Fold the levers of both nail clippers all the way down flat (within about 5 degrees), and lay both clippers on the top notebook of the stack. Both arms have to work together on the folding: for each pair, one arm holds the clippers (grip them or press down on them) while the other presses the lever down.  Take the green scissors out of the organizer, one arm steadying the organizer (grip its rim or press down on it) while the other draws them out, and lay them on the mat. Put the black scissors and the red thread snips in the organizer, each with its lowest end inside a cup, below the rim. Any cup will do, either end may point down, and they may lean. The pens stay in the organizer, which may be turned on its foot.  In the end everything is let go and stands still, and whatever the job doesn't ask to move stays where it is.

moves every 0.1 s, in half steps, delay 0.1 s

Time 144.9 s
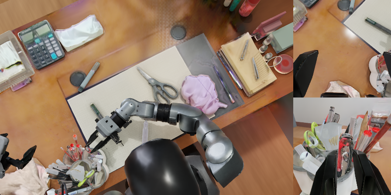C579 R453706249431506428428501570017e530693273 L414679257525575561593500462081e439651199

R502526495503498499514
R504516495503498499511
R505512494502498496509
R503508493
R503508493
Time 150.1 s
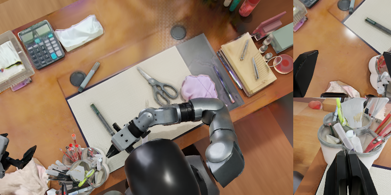C579 R467709244430533436433501574000e546691279 L414679257525575561593500462081e439651199

R502506472
R498508475
R497510472
R493510466
R494512464
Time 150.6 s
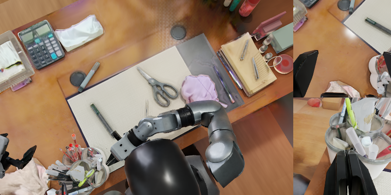C579 R467710238430534437433501575000e544692278 L414679257525575561593500462081e439651199

R495510472
R494518475
R492524479500500500500
R493524481
R497522492501502498500
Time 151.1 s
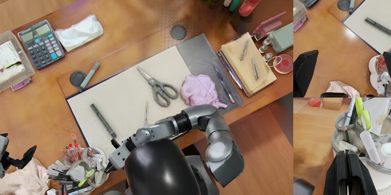C579 R466713232430534437433502575000e542695275 L414679257525575561593500462081e439651199

R501520498504502495500
R505526504506502492500
R506532507507502490500
R505530518507502490500
R505528527506502492500
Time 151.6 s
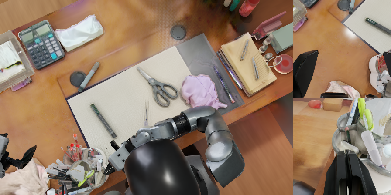C579 R465713231430533436433502574000e542695274 L414679257525575561593500462081e439651199

R503526537506504492500
R502524543506504492500
R501524542504504491500
R499526541504504491500
R502526529504504491500
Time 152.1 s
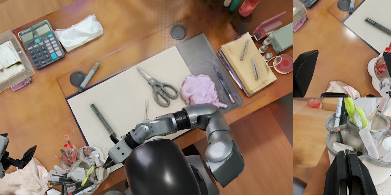C579 R465713237430533437433501575000e542694276 L414679257525575561593500462081e439651199

R501526527505502489500
R501526527505502489500
R500526529505502489500
R499526526502504490500
R498526523502502490500
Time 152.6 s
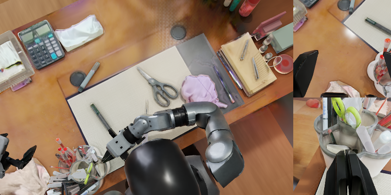C579 R463713241430533437433500575000e542693277 L414679257525575561593500462081e439651199

R498526523502502490500
R499526522505502489500
R500526520505504489500
R501526518503504488500
R499526517502504490500
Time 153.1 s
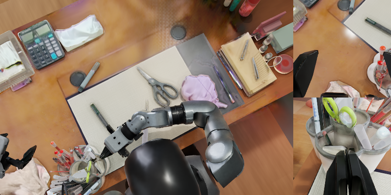C579 R462713244430533437433500575000e540692277 L414679257525575561593500462081e439651199

R499526517502502490500
R500526515504502491500
R502526514505502489500
R503526512505502489500
R503526512503502488500
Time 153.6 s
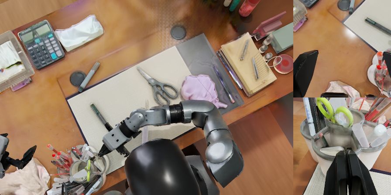C579 R460713245429532437434500575000e539692277 L414679257525575561593500462081e439651199

R500526513503504488500
R500526513502502490500
R500526515504502491500
R500526513504502491500
R500526513505502489500
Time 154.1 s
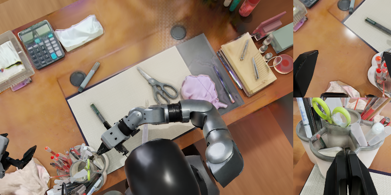C579 R459713246429532437433501575000e538692278 L414679257525575561593500462081e439651199

R500526515505502489500
R503526512503502488500
R506526511503504488500
R507526510503504488500
R507526510504504491500
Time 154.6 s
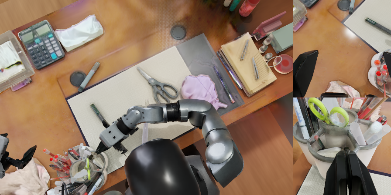C579 R458713247430532437433501574000e537691278 L414679257525575561593500462081e439651199

R507526508504502491500
R507526508504502491500
R507524508504502491500
R506520505504502491500
R506520505503502493500
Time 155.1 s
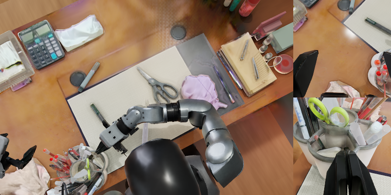C579 R458713247430533437433500574000e537691278 L414679257525575561593500462081e439651199

R506520507502502490500
R506520507503502493500
R506520505502502492500
R506520505502502492500
R506520505502502492500
R506520505502502492500
R506520505502502492500
R506520505502502492500
R506520505502502492500 Le500500500
R506520505502502492500 L502502501500502500500e499500502
R506520505502502492500 L504502502e499500502
R506520505503502493500 L507502503499506502500e499498502
R506520505502502492500 L509504504497508501500e498498504
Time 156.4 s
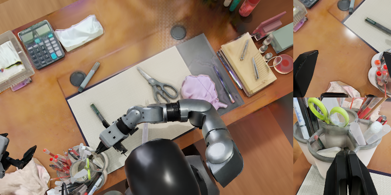C579 R458713247430533437433500574000e537691278 L415679257525575561592500462081e439650199

R506520505502502492500 L511504505497510501500e498498505
R506520505502502492500 L512502508498512504500e498498505
R506520505502502492500 L515504507498512504500e498498504
R506520505502502492500 L518506508498514505500e498498504
R506520505502502492500 L520508509496516505500e498500505
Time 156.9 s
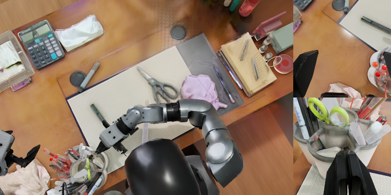C579 R458713247430533437433500574000e537691278 L417680258529576558589501455081e438650200

R506520505503502493500 L522510510496518505500e497500507
R506520505502502492500 L523512508497520503500e497502507
R506520505502502492500 L525514507497520503500e498504505
R506520505502502492500 L529514509497522501500e498506505
R506520505502502492500 L531512510499522502500e496508505
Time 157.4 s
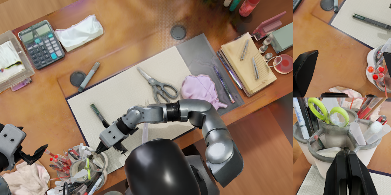C579 R458713247430533437433500574000e537691278 L422684259535579550582500443081e438650202

R506520505502502492500 L533510509502524501500e496510505
R506520505502502492500 L537508510503524499500e497512503
R506520505502502492500 L539506511505526498500e496516505
R506520505503502493500 L540504509505526498500e495518502
R506520505503502493500 L538500509508526497500e496520500
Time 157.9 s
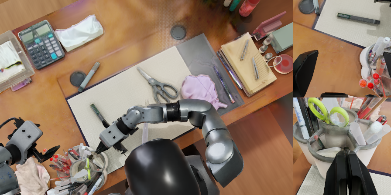C579 R458713247430533437433500574000e537691278 L430690260545581539570495429081e437651203

R506520505502502492500 L538494509512526499500e496520498
R506520505502502492500 L538490509514524498500e498520495
R506520505502502492500 L538486509516524499500e499520493
R506520505502502492500 L536482508519524498500e499518493
R506520505503502493500 L531480505518524499500e500514491
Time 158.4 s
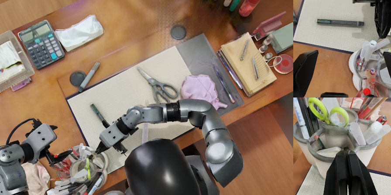C579 R458713247430533437433500574000e537691278 L439696258557576530558489419081e436655203

R506520505502502492500 L527482499517520501500e502510490
R506520505503502493500 L527490493513518500500e501508487
R506520505502502492500 L526492487511518501500e505506485
R506520505502502492500 L521486492514518502500e504504486
R506520505502502492500 L520492485511516501500e505504485
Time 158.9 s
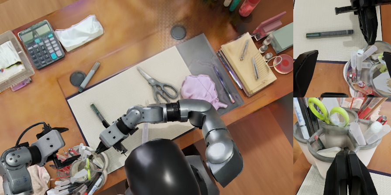C579 R458713247430533437433500574000e537691278 L446696255564571528546493412081e437659199

R506520505503502493500 L519492482511516501500e506502483
R506520505503502493500 L518488484510514502500e506500483
R506520505502502492500 L516488483509514504500e506498481
R506520505502502492500 L514488480509512504500e508496482
R506520505502502492500 L511488481509512504500e508494482
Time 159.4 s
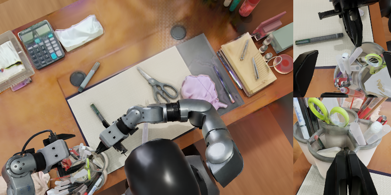C579 R458713247430533437433500574000e537691278 L450696250568569525539495408081e438660195

R506520505503502493500 L510486483508512506500e508490482
R506520505503502493500 L509484484507512508500e507490484
R506520505503502493500 L509488480506512507500e509488484
R506520505502502492500 L508488482506512507500e509486484
R506520505502502492500 L508488482505510509500e508486486
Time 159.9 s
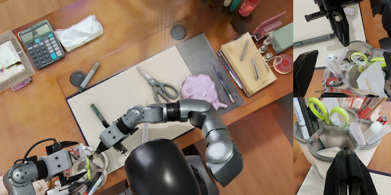C579 R458713247430533437433500574000e537691278 L452695244568569522533497406081e440658191

R506520505502502492500 L507486485505510509500e508486488
R506520505502502492500 L505488485505510509500e508484488
R506520505503502493500 L504490486503512508500e508484493
R506520505502502492500 L506490487503510508500e508484493
R506520505502502492500 L505490489500510509500e507486494
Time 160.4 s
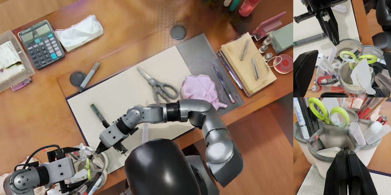C579 R458713247430533437433500574000e537691278 L453694240566572518528499404081e442655188

R506520505503502493500 L505492489501508507500e507486494
R506520505503502493500 L504492491501508507500e504488495
R506520505502502492500 L504494491499508506500e503488497
R506520505502502492500 L502494492499506506500e503490499
R506520505502502492500 L502496492498506504500e503492499
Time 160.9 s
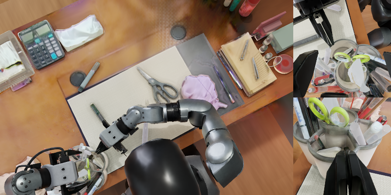C579 R458713247430533437433500574000e537691278 L454693237564575514522499403081e443652187

R506520505503502493500 L502498496e503494499
R506520505503502493500 L501500498e500498500
R506520505502502492500 Le500498500
R506520505502502492500
R506520505502502492500
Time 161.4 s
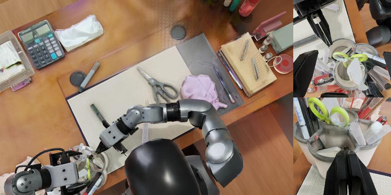C579 R458713247430533437433500574000e537691278 L455692237564576513521499402081e443651187

R506520505503502493500
R506520505503502493500
R506520505502502492500
R506520505502502492500
R506520505503502493500
R506520505503502493500
R506520505503502493500
R506518505502502492500
R506520505502502492500
R506520505502502492500
R506520505502502492500
R506520505502502492500 L504522500500504500500
R506520505503502493500 L509540500
R506520505503502493500 L512550499500506500500
R506520505502502492500 L509536500
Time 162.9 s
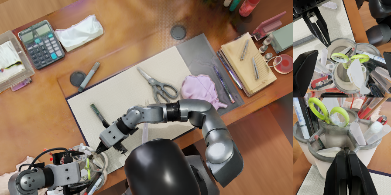C579 R458713247430533437433500574000e537691278 L455695237564576511519499402081e443651188

R506520505502502492500 L505530498
R506520505502502492500 L503528497
R506520505503504493500 L503528497498502499500
R506520505503502493500 L503524497
R506520505502502492500 L501518498
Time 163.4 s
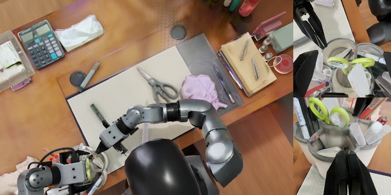C579 R458713247430533437433500574000e537691278 L457702237564576509515500401081e442651190

R506520507502502492500 L499516497
R506520505502502492500 L499514497
R506520505502502492500 L499514497
R506520505502502492500 L499516497
R506520505502502492500 L499514497
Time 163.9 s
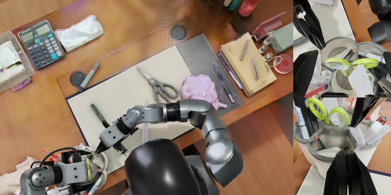C579 R458713247430533437433500574000e537691278 L458705237564576509514500401081e441651192

R506520505502502492500 L497512497497498501460
R506520505502502492500 L495508496496498500460
R507520503502502492500 L496506494496498500460
R506520505502502492500 L497504497497496501460
R506520505504502491500 L497504497497496501460
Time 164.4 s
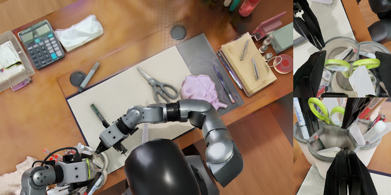C579 R458713247430533437433500574000e537691278 L458706237564576508513500401060e441652192

R506520505502502492500 L497504497497496501460
R506520505502502492500 L497504497
R506520505502502492500 L499504497
R507520503502502492500 L499502497
R507520503502502492500 L497502497
R507520503502502492500 L497502497
